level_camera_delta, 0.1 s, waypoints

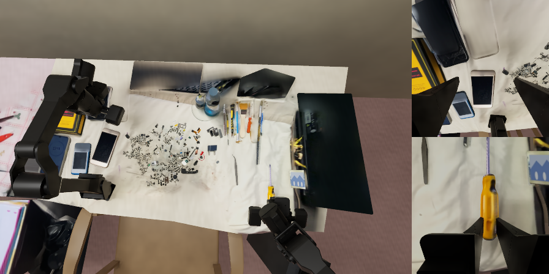R 236 872 -78, 3 92 40, 100 -1 -4, 14. L -365 801 240, 0 100 -3, 96 -1 -29, 85. Camera 912, 0 98 20, 100 0 0

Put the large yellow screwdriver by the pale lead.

R506508487500498500486 L500500500500500500501
